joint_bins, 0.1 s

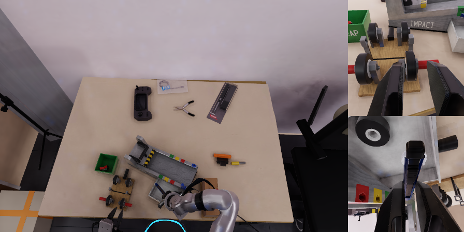R joints -115 -42 112 -30 -47 -6 38, 232 29 75, 35 37 -86, -71 71 1, 13. L joints 11 91 -71 -14 -28 -70 47, 156 224 75, 93 -24 -26, -25 -97 0, 25. Camera 67 -24 1099, 48 3 -88, 5 -100 -1

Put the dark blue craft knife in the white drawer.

136 132 132 132 121 133 129 0 128 128 128 128 128 128 128 82
